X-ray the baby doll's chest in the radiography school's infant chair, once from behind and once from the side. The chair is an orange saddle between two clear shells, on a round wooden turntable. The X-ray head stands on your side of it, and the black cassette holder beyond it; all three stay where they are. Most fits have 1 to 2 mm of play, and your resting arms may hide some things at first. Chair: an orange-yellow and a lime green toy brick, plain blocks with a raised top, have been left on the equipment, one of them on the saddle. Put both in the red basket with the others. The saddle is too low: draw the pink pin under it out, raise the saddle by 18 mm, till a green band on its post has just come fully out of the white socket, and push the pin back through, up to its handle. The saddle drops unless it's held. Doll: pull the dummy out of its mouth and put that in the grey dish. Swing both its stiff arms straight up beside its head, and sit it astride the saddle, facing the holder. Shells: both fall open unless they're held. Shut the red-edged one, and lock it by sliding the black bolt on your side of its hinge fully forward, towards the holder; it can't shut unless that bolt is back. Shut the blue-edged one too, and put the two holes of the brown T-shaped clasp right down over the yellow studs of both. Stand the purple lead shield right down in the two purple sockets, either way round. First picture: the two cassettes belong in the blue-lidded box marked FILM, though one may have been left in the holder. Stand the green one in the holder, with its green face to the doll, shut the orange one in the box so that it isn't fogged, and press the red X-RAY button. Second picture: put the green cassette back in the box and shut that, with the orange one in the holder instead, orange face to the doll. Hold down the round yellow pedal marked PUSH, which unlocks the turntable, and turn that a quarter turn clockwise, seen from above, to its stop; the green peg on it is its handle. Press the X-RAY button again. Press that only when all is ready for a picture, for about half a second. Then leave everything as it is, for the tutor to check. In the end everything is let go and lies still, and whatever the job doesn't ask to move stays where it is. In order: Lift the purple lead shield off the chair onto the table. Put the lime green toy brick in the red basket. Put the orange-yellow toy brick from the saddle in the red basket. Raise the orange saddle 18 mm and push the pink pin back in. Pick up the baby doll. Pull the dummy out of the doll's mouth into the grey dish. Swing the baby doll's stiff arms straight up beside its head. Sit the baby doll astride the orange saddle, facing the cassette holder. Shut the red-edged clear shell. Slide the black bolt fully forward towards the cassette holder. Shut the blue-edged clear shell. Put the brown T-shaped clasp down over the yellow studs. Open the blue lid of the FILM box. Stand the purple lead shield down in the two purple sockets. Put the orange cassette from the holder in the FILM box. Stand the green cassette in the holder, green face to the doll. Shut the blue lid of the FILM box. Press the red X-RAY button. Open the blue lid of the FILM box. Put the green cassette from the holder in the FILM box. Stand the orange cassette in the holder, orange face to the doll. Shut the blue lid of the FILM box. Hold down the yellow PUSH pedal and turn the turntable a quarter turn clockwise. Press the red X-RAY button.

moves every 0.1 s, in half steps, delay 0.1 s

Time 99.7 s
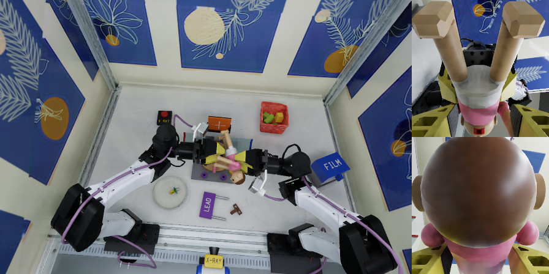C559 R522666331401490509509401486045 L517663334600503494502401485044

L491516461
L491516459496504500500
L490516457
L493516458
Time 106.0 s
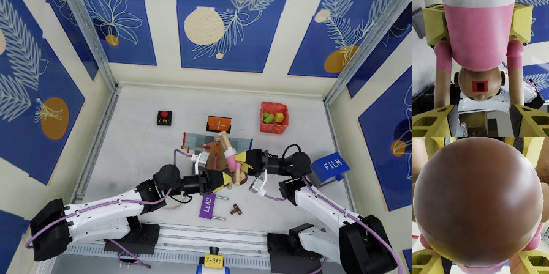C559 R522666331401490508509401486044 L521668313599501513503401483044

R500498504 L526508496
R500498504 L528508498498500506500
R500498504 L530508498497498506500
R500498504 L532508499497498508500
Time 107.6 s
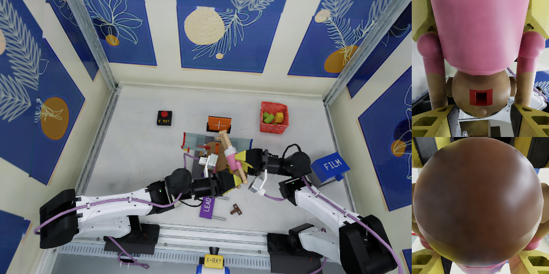C559 R522666332401490510509401486044 L529668313598504518507402484044

L500500500500500500500
R500500496 L500500500
R500500496
R500500494
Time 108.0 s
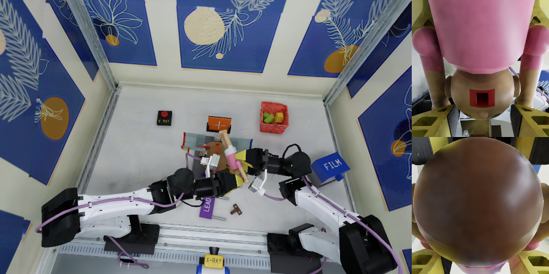C559 R522666332401490511509401486044 L530669312598505517508402484044

R500500494
R500500494
R500500494 L470506498
R500500494 L441516493
R500500496 L421524488
R500502496 L409522489512500503500
R498504496 L409524491523502510500
R498504496 L423528490525504514500
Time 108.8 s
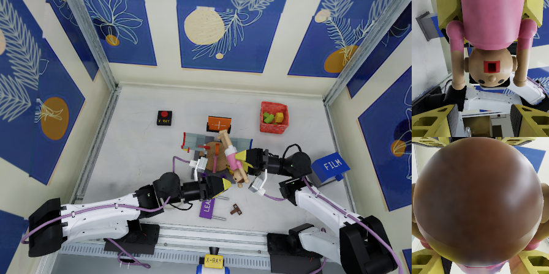C559 R522666332401489511509401485044 L519670311598503519507402481044

R498504498 L428540504532508519500
R500504498 L429554520538510527500
L449554516528510524500
L453556510530516524500
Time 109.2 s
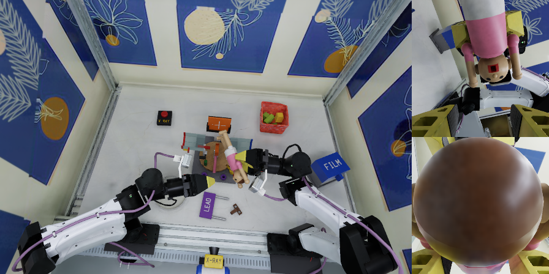C559 R522666332401490510509401485044 L508670314598505521512406467044

L451556512534520523500
L451550516530516520500
R496492520491508507490 L453550514532518517460
R491484541481516514490 L453552512534524517460
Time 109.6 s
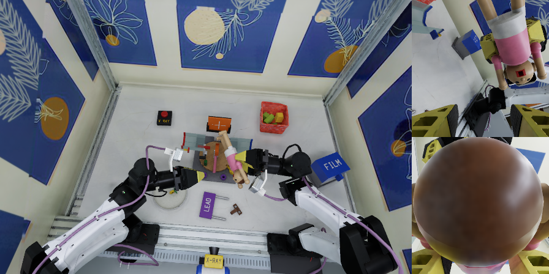C559 R522666331401490510509401486044 L499676322597513523523416451033

R490478549479520516490 L457550516531520515477
R490474553478526520490 L455554520532520517500
R490466553478530524490 L457554520534522517500
R492468547482530524490 L457544520531520513500
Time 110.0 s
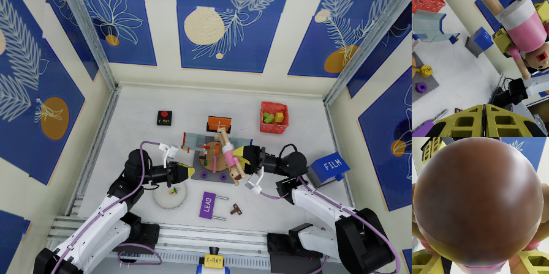C559 R520666335402487517513401498044 L491682329596518521528427437000

R496470548480532524490 L460536523535520513500
R498470548478534526490 L460524527541522511500
R500474546480532524490 L460516529541520509500
R500478546476534526490 L459518534543520511500
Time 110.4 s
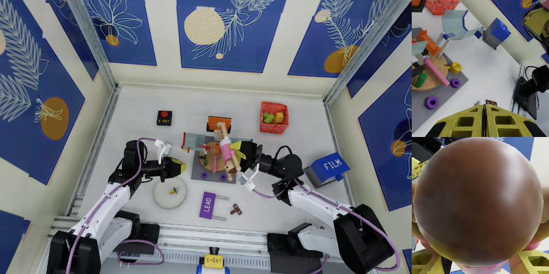C559 R517664339406481529522403508044 L484691337595525521532439427000

R502480548474538526490 L457520536543520511500
R505480542478534524490 L464514527537518507500
R508484544478534524490 L466514529535516507500
R510486545476536524490 L467512533537518507500
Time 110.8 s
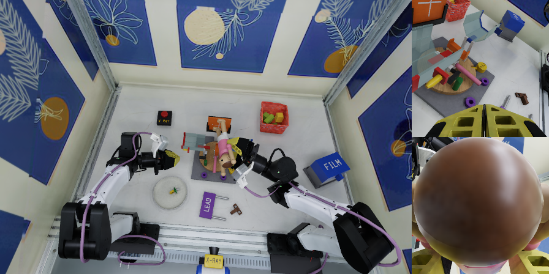C559 R515663343412477542532407517044 L477696346593530521533458416000

R507488540478532524490 L467508537531514506500
R507488542474536526490 L469510535528512504500
R508488546470540529490 L472512526526512504500
R508488546466542531490 L474512528524512502500
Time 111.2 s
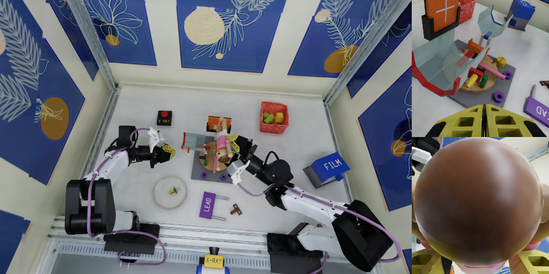C559 R514663346419476553541412523044 L473698354592533522531474408000

R508488548465544533490 L476512530522510502500
R512490549465546533490 L482510530520508500500
R512494549463548533490 L486508529518506501500
R514500547463548533490 L488508529514504499500
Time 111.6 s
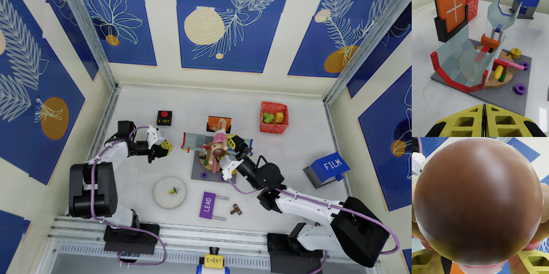C559 R511664349433479571557424531044 L469702361591535522526491404000

R514504543463548533490 L488506529512502499500
R517512539463546533490 L488504527510500499500
R517516537463546533490 L488502523510500499500
R519516533463546533490 L487500517506500498500
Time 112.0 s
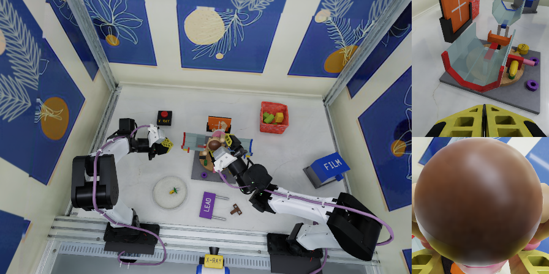C559 R510666352447485584570436533044 L469704365591535522524497403000

R517516531463546533490 L489500513
R518518527463546533490 L489500509
R518526525463544533490 L490498503
R518534519462544531490 L492498501
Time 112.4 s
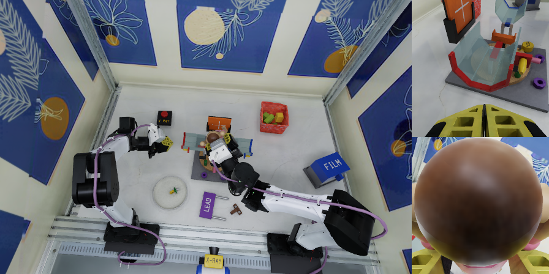C559 R510669356468497595585456528044 L469704367591535522523502403000

R515538515462544529490 L492496501496496496500
R517538511462542527490 L492496501496496496500
R521538508462542525490 L492498501496498496500
R529540508464542523490 L496498498
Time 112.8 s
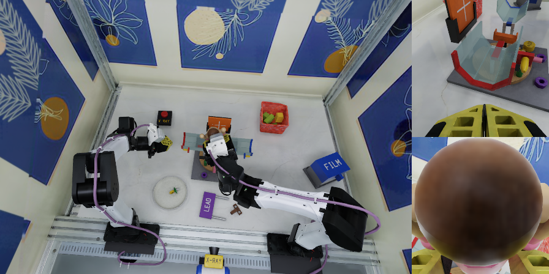C559 R510673357484512598595475519044 L468704368591535523524502403000

R533542507464540521490 L500498496
R535546505463538517490 L502498496
R534546501463538517490 L504496496
R525538508465540515490 L504496496
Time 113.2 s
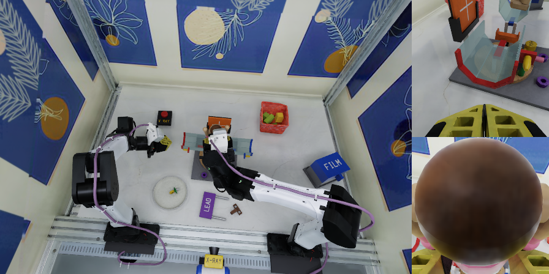C559 R510676358495528596599492507044 L467704368591535524525502403000

R517532515465540515490 L502498496
R519536512474530506490 L502498496
R529542506484522499490
R536546503489514491490
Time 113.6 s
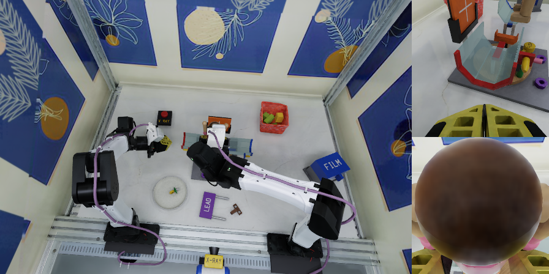C559 R507678360503541591600504495044 L467704368591534523524501403000

R529540508495510490490
R525542508497508488490
R523544508497508488490
R521542510497506488490
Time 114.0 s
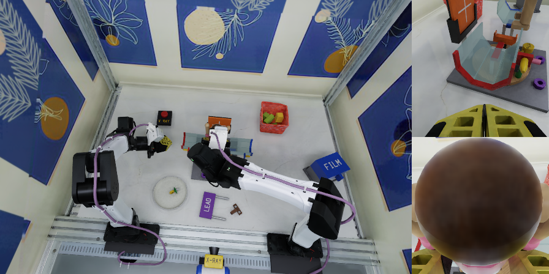C559 R510682359505544589600504492044 L467704367591534523524500403000

R517534513499506490490
R517528513501506492490
R517522513501506492490
R517518511501506492490
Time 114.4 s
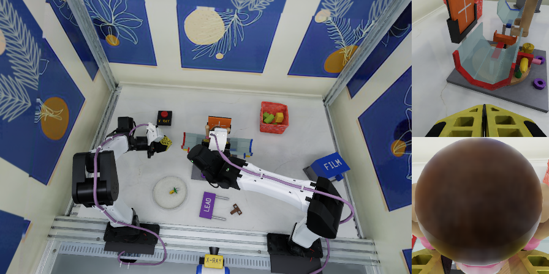C559 R510684359506546589600503492044 L467704367591534523524500403000

R517516511501506492490
R517516511501506492490
R517516511501506492490
R515516511501506492490
R511508507502504494490
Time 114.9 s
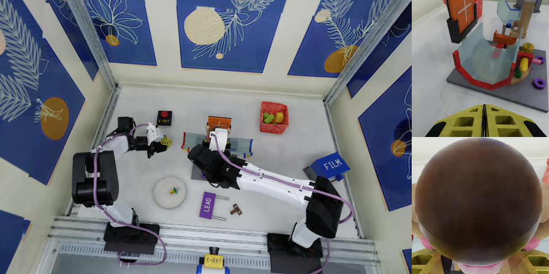C559 R511686360507546589600502491044 L467704367591534523524500403000

R508500503504504496490
R506494502
R504494502
R504496502
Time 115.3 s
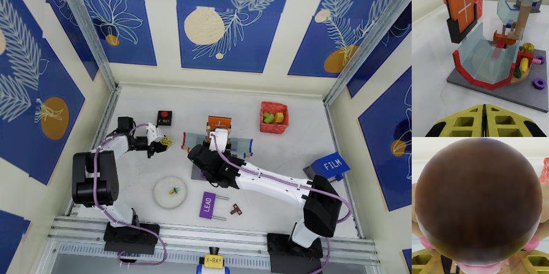C559 R512687360509545589599501489045 L467704367591534523524500403000

hold
hold
hold
hold
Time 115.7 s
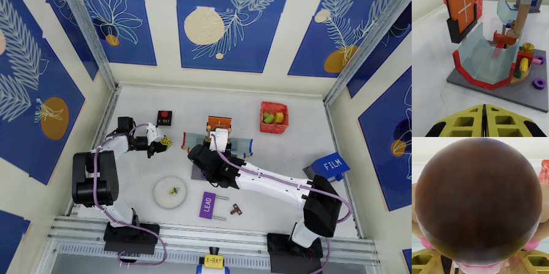C559 R512687361510544589599500489045 L467704367591534523524500403000

R498518500500498502490
R494538500500500504490
R496552500
R496552500500500502490
R496540504
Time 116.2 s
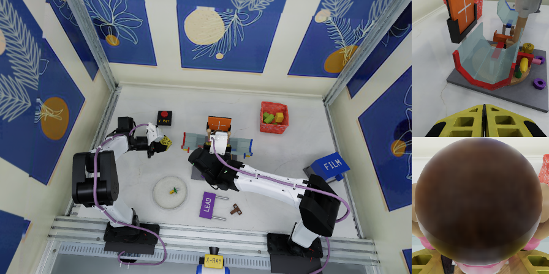C559 R513693360510545589599499489045 L467704367591534523524500403000

R495526506
R493516511500500506490
R495516514
R497518514
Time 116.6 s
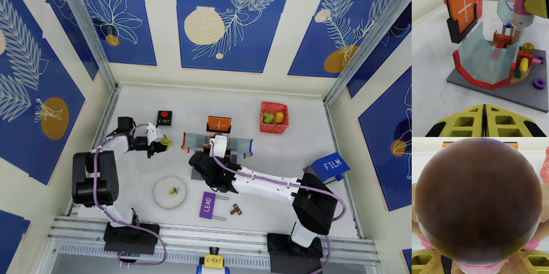C559 R513698361511545589599499489045 L467704367591534523524500403000

R497520512
R495520512
R493518513
R493518515
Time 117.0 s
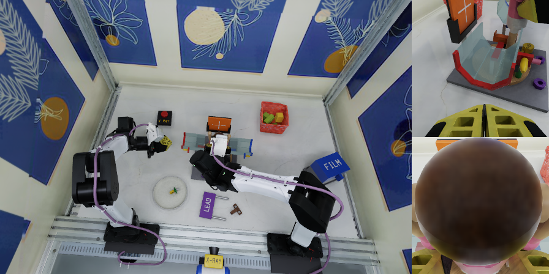C559 R514700363512544589599500487045 L467704367591534523524500403000

R491516517
R491514513496496504490
R491514513496494502490
R491514513496494502490
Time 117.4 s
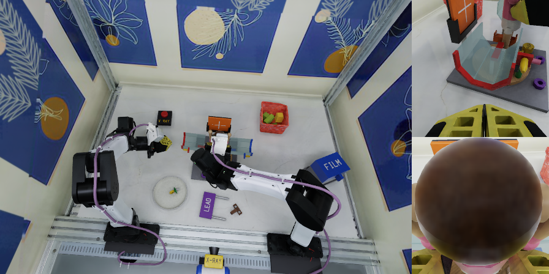C559 R514701365512543589599500486045 L467704367591534523524500403000

R491516513494494502490
R491516509494494502490
R490516505494494502490
R490514503494494502490
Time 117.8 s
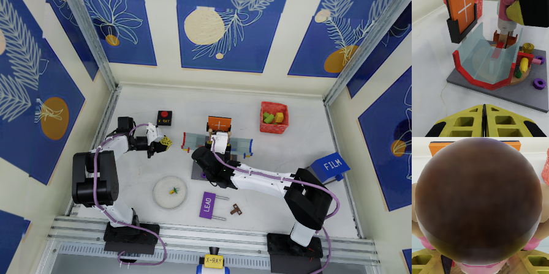C559 R514701367512542590599500486045 L467704367591534523524500403000

R490512501494496502490
R490512501494496502490
R490510501494496502490
R490508499494496502490
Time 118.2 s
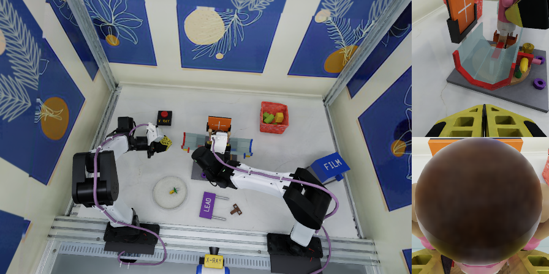C559 R514702367512543589599500487045 L467704367591534523524500403000

R492502501
R494498500
R498498500
R498496500
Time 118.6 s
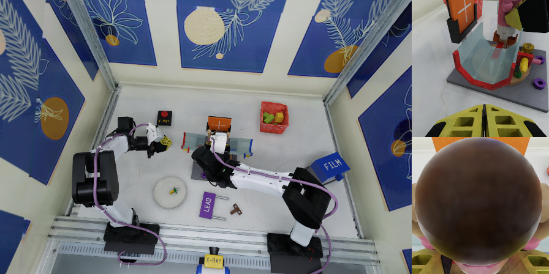C559 R513703367510545589599500489045 L467704367591534523524500403000

R498494500
R498494502
R498494502
R500496500
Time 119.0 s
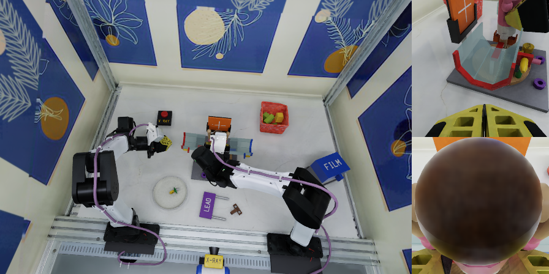C559 R513703367510546588599500489045 L467704367591534523524500403000

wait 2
R500500498504500502490
R498504496506498502490
R498510496506498502490
R500516496506500500490
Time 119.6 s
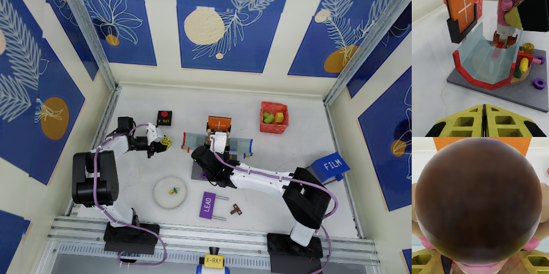C559 R513703367510545589599500489045 L467704367591534523524500403000

R500516498
R502520498
R502522498
R502520498
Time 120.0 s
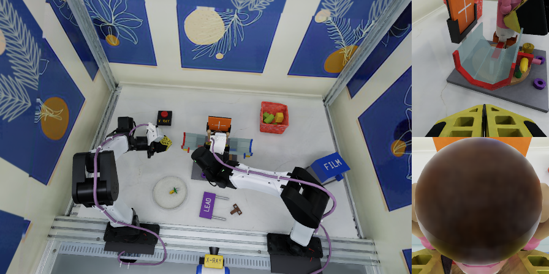C559 R513704367510545589599501488045 L467704367591534523524500403000

R502522496
R504524496
R504524496
R504520496
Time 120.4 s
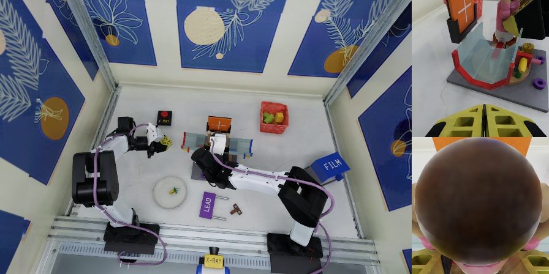C559 R513706368510544589599501488045 L467704367591534523524500403000

R504516496
R504516496
R504516496
R502516496
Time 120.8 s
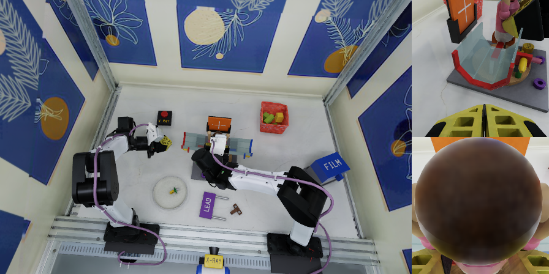C559 R513706368510543590599502487045 L467704367591534523524500403000

R500500500500500500490
hold
hold
hold
